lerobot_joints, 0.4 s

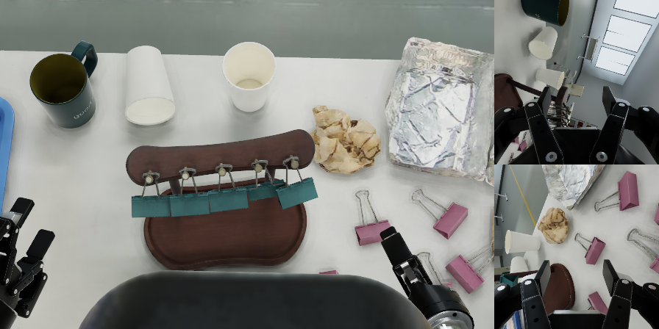R joints -2 -25 38 88 110 23 7, 324 -209 94, 77 19 -60, -45 -49 -74, 67. L joints 27 21 -74 -96 -127 13 18, 320 249 213, 92 -31 -22, 28 16 95, 67. Camera 48 -13 1149, 35 1 -94, 2 -100 0
{"right_j1.pos": -1.7, "right_j2.pos": -25.2, "right_j3.pos": 38.3, "right_j4.pos": 87.5, "right_j5.pos": 109.5, "right_j6.pos": 22.6, "right_j7.pos": 7.4, "right_grip.pos": 76, "left_j1.pos": 26.7, "left_j2.pos": 20.6, "left_j3.pos": -74.1, "left_j4.pos": -95.8, "left_j5.pos": -126.8, "left_j6.pos": 13.1, "left_j7.pos": 17.5, "left_grip.pos": 76}

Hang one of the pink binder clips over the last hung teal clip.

{"right_j1.pos": 0.9, "right_j2.pos": -29.7, "right_j3.pos": 40.3, "right_j4.pos": 89.5, "right_j5.pos": 109.5, "right_j6.pos": 18.9, "right_j7.pos": 22.4, "right_grip.pos": 77, "left_j1.pos": 26.7, "left_j2.pos": 20.6, "left_j3.pos": -74.1, "left_j4.pos": -95.8, "left_j5.pos": -126.8, "left_j6.pos": 13.1, "left_j7.pos": 17.5, "left_grip.pos": 76}
